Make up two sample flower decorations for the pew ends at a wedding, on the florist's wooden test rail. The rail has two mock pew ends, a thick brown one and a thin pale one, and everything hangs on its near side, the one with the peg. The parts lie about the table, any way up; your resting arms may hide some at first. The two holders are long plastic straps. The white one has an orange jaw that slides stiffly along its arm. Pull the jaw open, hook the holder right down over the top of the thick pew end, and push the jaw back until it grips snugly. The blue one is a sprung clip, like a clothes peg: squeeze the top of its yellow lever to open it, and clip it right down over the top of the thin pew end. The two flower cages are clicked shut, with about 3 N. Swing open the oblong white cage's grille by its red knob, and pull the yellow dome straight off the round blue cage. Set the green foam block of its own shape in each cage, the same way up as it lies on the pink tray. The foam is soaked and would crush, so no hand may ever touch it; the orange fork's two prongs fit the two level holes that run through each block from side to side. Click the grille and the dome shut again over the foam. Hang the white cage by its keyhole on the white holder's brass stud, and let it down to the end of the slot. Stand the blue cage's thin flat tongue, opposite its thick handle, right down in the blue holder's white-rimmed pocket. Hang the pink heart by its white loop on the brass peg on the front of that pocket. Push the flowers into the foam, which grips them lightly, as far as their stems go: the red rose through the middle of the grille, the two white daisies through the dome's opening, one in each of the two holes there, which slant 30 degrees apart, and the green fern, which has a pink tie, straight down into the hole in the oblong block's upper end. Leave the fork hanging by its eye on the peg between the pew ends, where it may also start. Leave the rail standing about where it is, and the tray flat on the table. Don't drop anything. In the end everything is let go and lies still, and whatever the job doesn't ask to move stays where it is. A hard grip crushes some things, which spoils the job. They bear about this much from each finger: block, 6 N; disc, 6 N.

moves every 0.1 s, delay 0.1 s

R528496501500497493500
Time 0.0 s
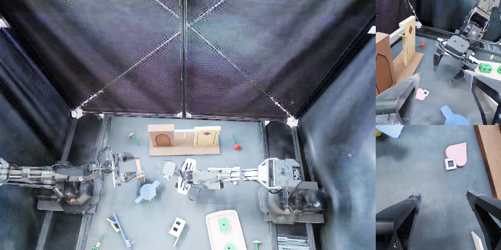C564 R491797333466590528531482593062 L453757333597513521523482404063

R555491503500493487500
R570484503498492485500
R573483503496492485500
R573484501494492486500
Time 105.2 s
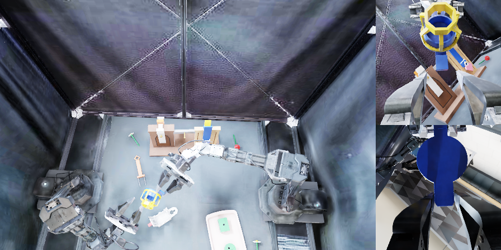C564 R473745299433536435571559461025 L451768298569461561569561461041

L510496508
L507497505
L506498504
L506497504
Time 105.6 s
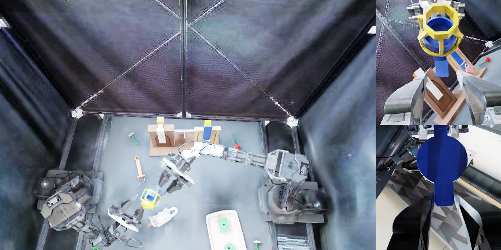C564 R473745299433536435570559461025 L454766301569461561569561461041

L506497505
L506497506
L506497505
L505499503
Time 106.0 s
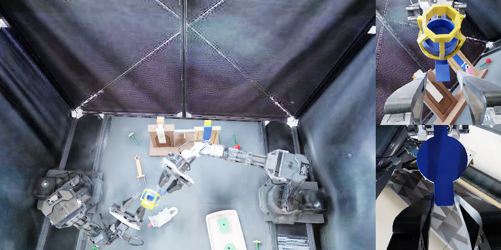C564 R473745299433536435570559461025 L456765303569461561569561461041

L503500501
hold
hold
hold
L501500499500501501460
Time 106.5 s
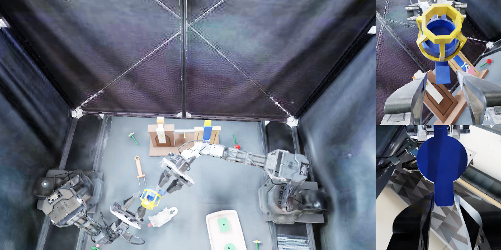C564 R473745299433536435570559461025 L457764303569461561569561461041

L501500500500500501460
L501500500500500500475
L501500500500500500482
L500501500500500500482
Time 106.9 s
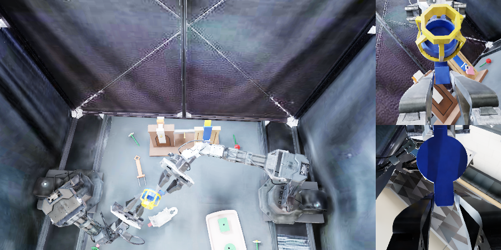C564 R473745299433536435570559461025 L457764303569461561568562461020

L500500499500500500482
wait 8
R500500500500500500539
R500501500500500500539
R500500500500500500532
R500501500500500500512
hold
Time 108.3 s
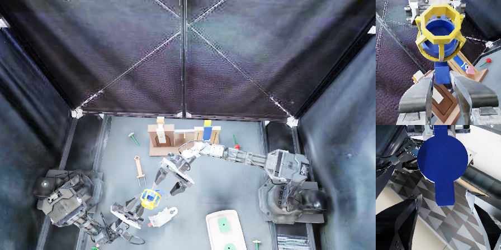C564 R473745299433536435570559461061 L457764303570461561568562461019

hold
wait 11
L508504503483496503490
L516508505465493506490
L521508506453492506490
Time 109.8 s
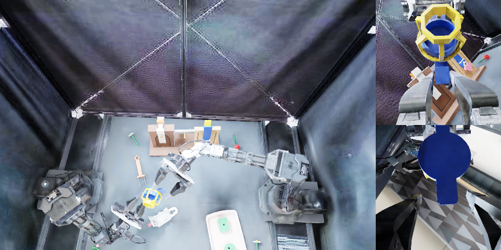C564 R473745299433536435570559461062 L457765304569465563568562460019

L521508507450492506490
L522508508451494505490
L523507506452496504490
R515496518501501497500 L525508505457497502490
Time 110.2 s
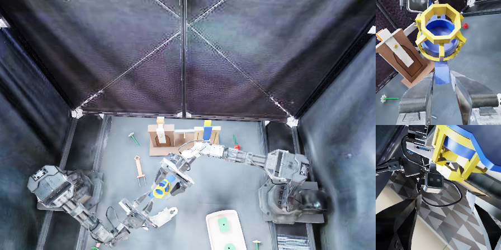C564 R473745299433536435570559461062 L465771307562520575567536435019

R531491537502502495500 L526508504462498500490
R540506547504506485500 L528513505468497500490
R542526547507509476500 L530517506472497500490
R541544539509511469500 L537526509477496500490
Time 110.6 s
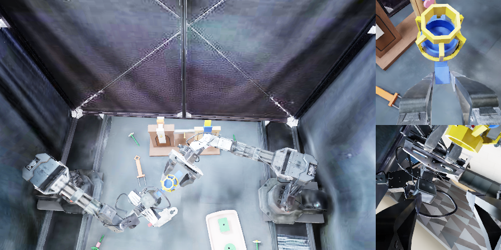C564 R484746309436546439576551459062 L472777309557554562569510428019

R541552535511512466500 L543534511480495501490
R540557535512514464500 L547544514487494503490
R540560534514515463500 L549549515492494504490
R541557536516516464500 L548551515495494504490
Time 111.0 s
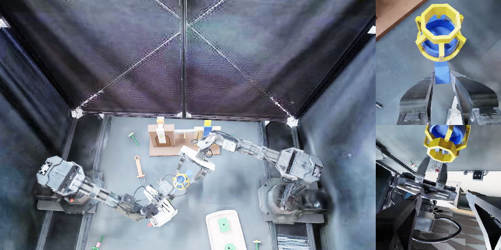C564 R498763320453575454584522450062 L485792314549569554575498434019

R543555537518516465500 L547551515496494504490
R529538524512509477500 L532538509498497502490
R514522511506503488500 L518526504
R505512503501501495500 L511510498
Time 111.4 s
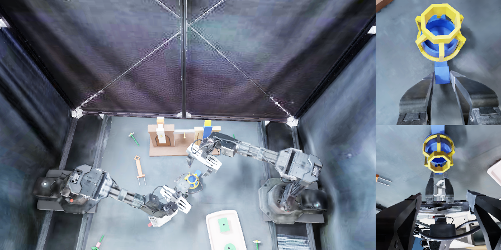C564 R510777329476593473579503439062 L497810318540574555580502439019

R502509502500501496500 L510499497499501497490
R502508501500501497500 L509494498499501497490
R502508501500501497500 L509493497499501497490
R501506501 L508493498499501497490
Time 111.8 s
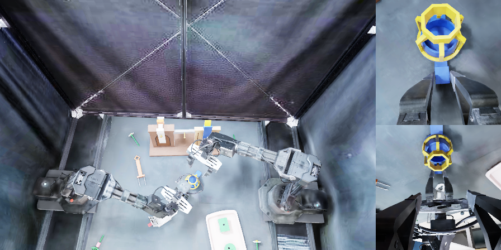C564 R510778330478594473579501439062 L497813318540574554580502440019

R501504500 L508493498499501497490
L506495498
L504495500
L503496500
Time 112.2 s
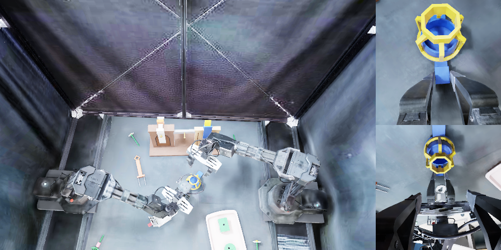C564 R511779330479594473579500438062 L498812317541574553579500439019

L501497500
L501497500
L501497500
L501497500
hold
L500498501
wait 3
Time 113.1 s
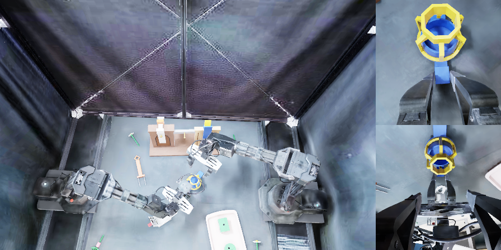C564 R511779330479594473579500438062 L499812317542573553579499439019

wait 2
R498507499 L500504499
R497514497 L500509497
R496518495 L500510498
R497518494 L499511498
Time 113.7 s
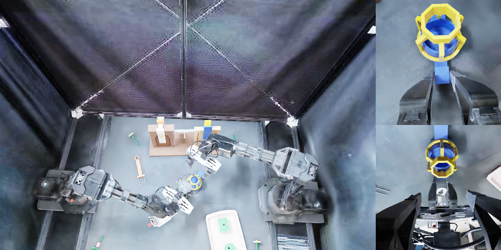C564 R510782330479594473578500438062 L500811317543573553579497439019

R497514496 L498513498
R497511497 L497513499
R498509498 L497513499
R499508497 L497513500
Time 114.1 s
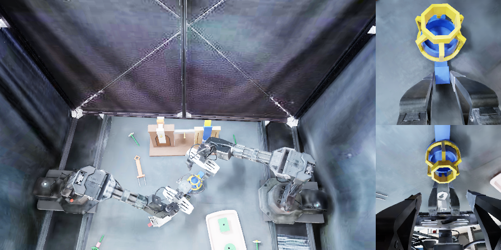C564 R509787329479594473578499438062 L500812317544573553579497439019

R499509497 L497513499
R499509497 L497513500
R499507498 L496513500
R499504498 L496512499
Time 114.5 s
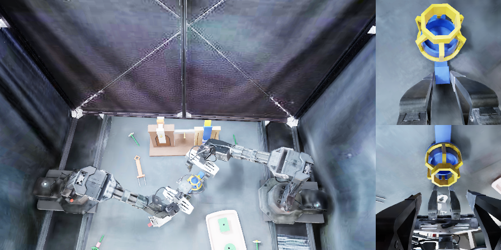C564 R509790328479594473578500438062 L500813317544573553579497439019

R499502499 L496511500
L496512500501500503490
L496512500501500503490
L496508500
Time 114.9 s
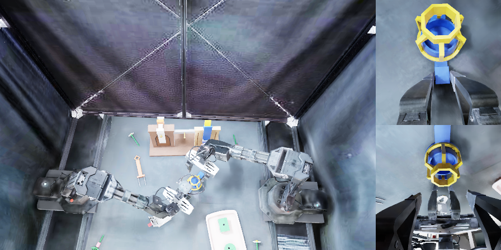C564 R509791328479594473578499438062 L500814317543573553579498439019

R499499499 L498504499
L499503499
L499502500
L499503499
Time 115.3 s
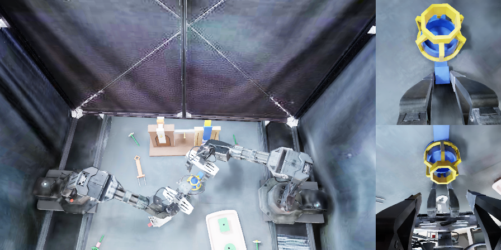C564 R509791328479594473579500438062 L499815317542573554579499439019

L498503500
L499502500
L499502499
L499502499
L499502500
L499502499
L499502499
hold
L499502500
R499510498 L499502500
R499518499 L499502499
R498522498500500501500 L499502499
R499516499 L499502499
R498514498 L499502499
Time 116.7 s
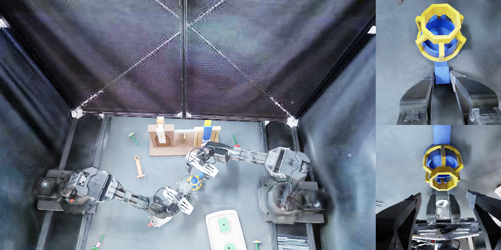C564 R509796327478594473579501438062 L499815317542573554579499439019

R498513497
R498512497 L499502499
R499511497 L499502499
R499510498 L499502500
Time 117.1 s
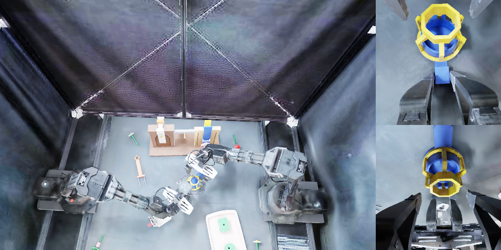C564 R508800327478594473579501438062 L499815317542573554579499439019

R499510498
R500510498
R499508498 L499502499
R499505499
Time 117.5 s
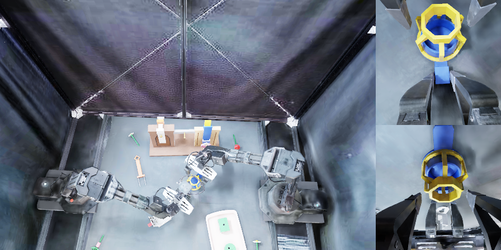C564 R508803326478594473579501438062 L499815317542573554579499439019

R500503499 L499502499
L499502499
R501502500 L499502499
R501502500 L499502500
L499502499
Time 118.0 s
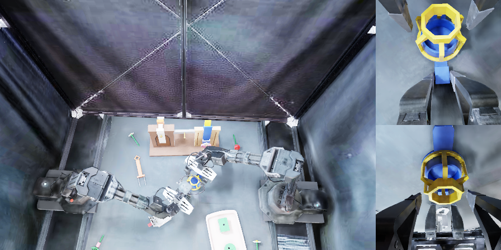C564 R507804326478594473579501438062 L499815317542573554579499439019

L499502499
L499502499
L499502500
hold
L499502499
L499502500
hold
L499501499
L499502499
hold
L499502500
R500500501500500500460 L499502500
R500500501500500499460
R500500501500500499460 L499502500
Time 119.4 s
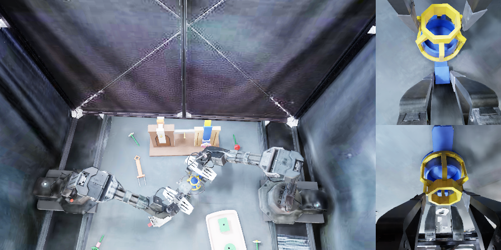C564 R508804326478594473579501438046 L499815317542573554579499439019

R499500500500500500460 L499502499
R500500501500500500460 L499502499
R499500501500500500460 L499502499
L499502500
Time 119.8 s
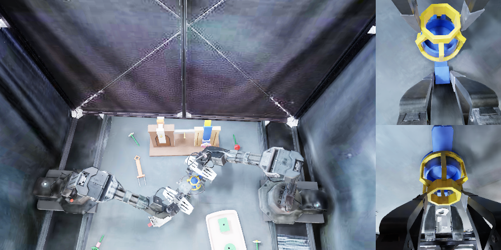C564 R508804326479594473579500438043 L499815317542573554579499439019

L499502500
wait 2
L499502500
L499502499
hold
L498502500
R497491501501500502490 L499503500
R495483503501501503490 L499503500
R494480502502500503490
R495478502502500503490 L499502500
R498476501501500502490 L499502500
R501477500500500500490
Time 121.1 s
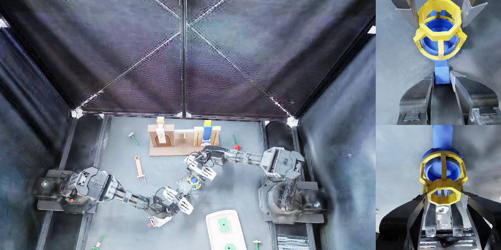C564 R507801326479594473579500439043 L499815317542573554579499439019

R501482499 L499502499
R500487501 L499503500
R498489502 L499502500
R497489502501501503490 L499502499
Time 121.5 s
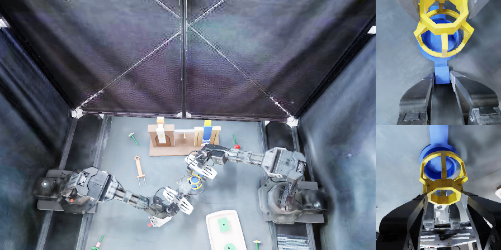C564 R508799325481594472579498439043 L499815317542573554580499439019

R498490502501501503490 L499502500
R497490501501501503490 L499502500
R498493501 L499502499
R499496500 L499502500
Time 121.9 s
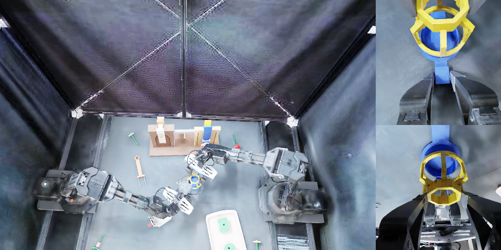C564 R508797326479594473579500438043 L499815317542573554580499439019

L499502499
L499502499
L499502500
L499502499
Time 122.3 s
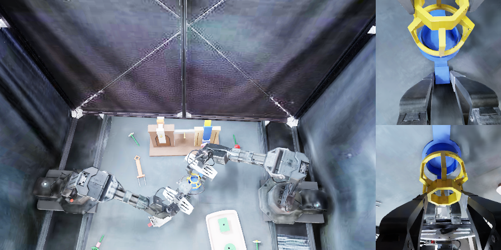C564 R508796326479594474579500438043 L499815317542573554580499439019

L499502499
L499502499500500500522
L499502499500500500522
L499501499500500500517
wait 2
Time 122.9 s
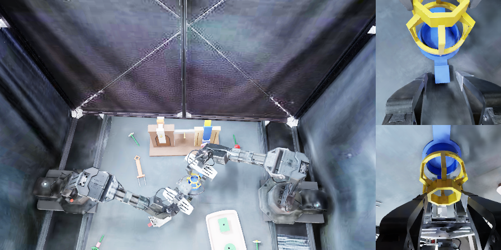C564 R508796326479594474578500438043 L499816317542573554580499439039

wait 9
R504481505 L488476489500502501510
R507462509 L477454477500504501510
R504466509 L461446485502510508506
R501482508 L450451498503515515500
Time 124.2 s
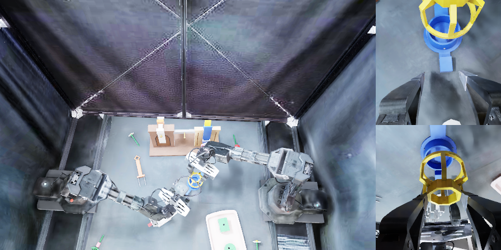C564 R509789326479594473579500439043 L493808314541574553578502437049

R499494505 L447465515504518522500
R498497503 L450475522504520527500
R498498502 L458485523502522529500
R499500502 L465490523500522529500
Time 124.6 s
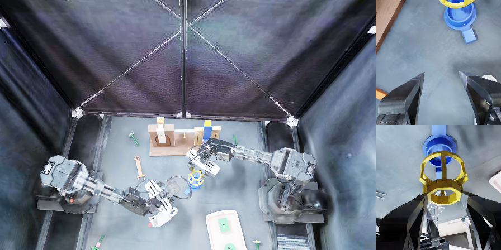C564 R510787327479594473579500438043 L478796316534580549558523422049

L472493522497524528500
L475493521494526528500
L476495521489527527500
L477495522486527525500
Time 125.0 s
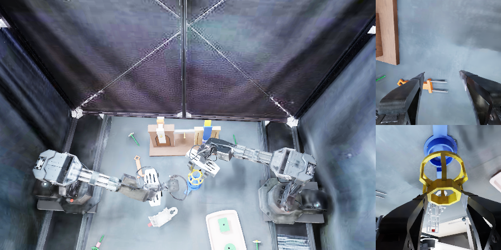C564 R509786328479594473579500438043 L464794325513592538510537408049

L478493522483528520500
L478493521481528517500
L477495520477528512500
L475496520475528510500
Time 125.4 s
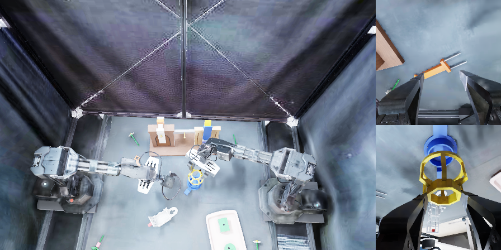C564 R509786328479594473579500438043 L454793332495598517465515408049

L475496520474527504500
L474497519472527500500
L475497519472526493500
L476496519472524489500
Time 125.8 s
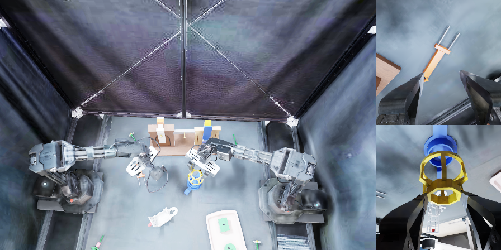C564 R509786328479594473579500438043 L447792338489599492435487425049

L477499519473521483500
L478502518473519479500
L487514527474516473500
L495525535473514468500
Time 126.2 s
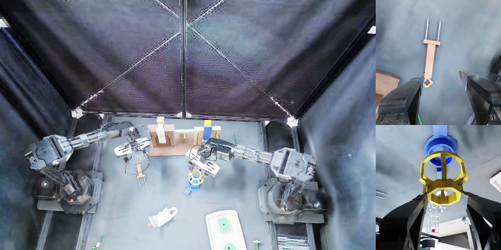C564 R509786328479594473579500438043 L438792347500591458410482460049

L502534522478508476500
L506535506484503484500
L509523497492502492500
L505511498496500497500
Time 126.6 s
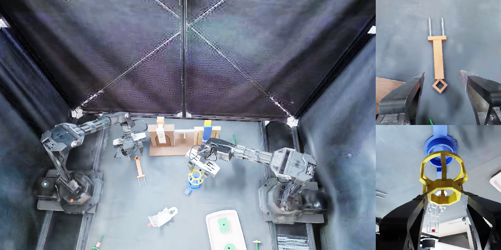C564 R509786328479594473579500438043 L437801353515577438404497473049

L502504498
L501503499
L501503499
L501503498
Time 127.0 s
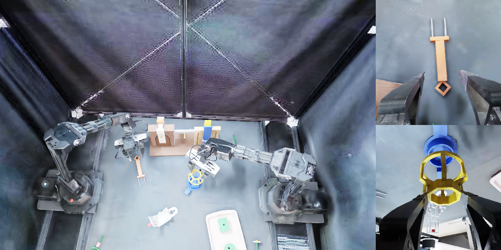C564 R509786328479594473579500438043 L438803353516575436403499474049

L501502499
hold
hold
hold
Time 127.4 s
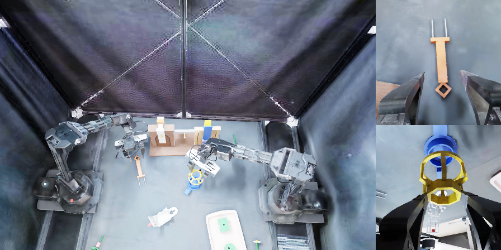C564 R509786328479594473579500438043 L438804352517574435404498474049

hold
hold
L503508491500500500487
L505515483500500500487
L506518480500500500492
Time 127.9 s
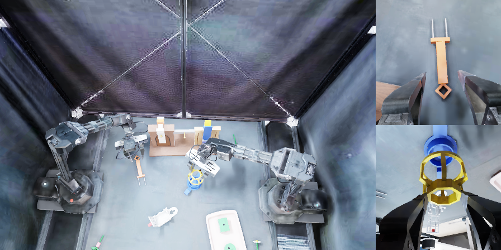C564 R509786328479594473579500438043 L439805351517574435404499473041

L505513484
L504511487
L504510489
L503510488
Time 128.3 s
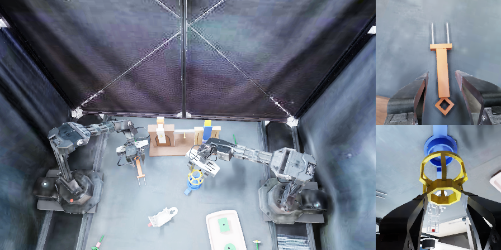C564 R509786328479594473579500438043 L440810347518574435404499473037

L503507492
L502506493
L501506494
L501507492
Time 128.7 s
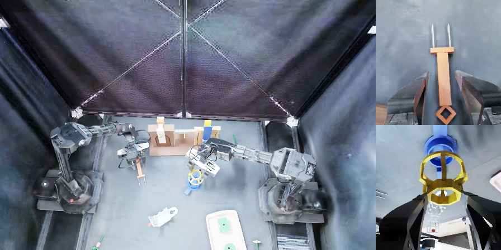C564 R509786328479594473579500438043 L441812344518574435404499473037

L502508492
L502507492
L501505494
L501503495
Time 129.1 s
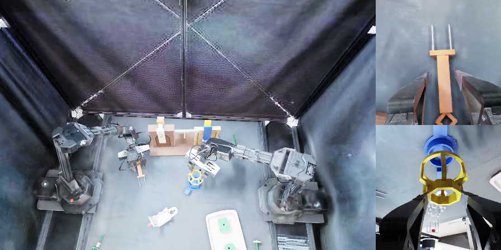C564 R509786328479594473579500438043 L441815343518574435404499473037

L500502496
L500501496
L500500497
L500501497
L500501498
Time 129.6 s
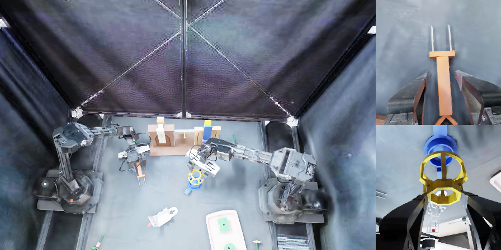C564 R509786328479594473579500438043 L441815342517574435404499473037

hold
hold
hold
hold
L500500500500500500463
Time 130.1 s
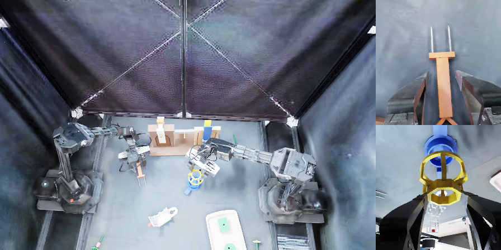C564 R509786328479594473579500438043 L441815342517574435404499473037

L500500500499500500463
L500500500500500500478
L500500500500500500484
L501499500500500500484
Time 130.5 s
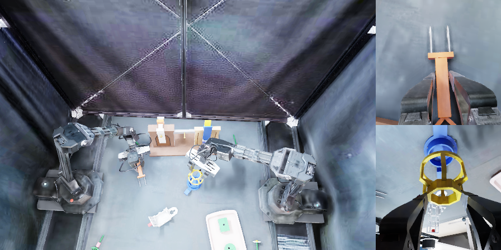C564 R509787328479594473579500438043 L441815341517574435404499473017

L500500500500500500484
L507472498503501499490
L512446496507502498490
L525435482515505496490
L535439472521507496490
L542453461523505499490
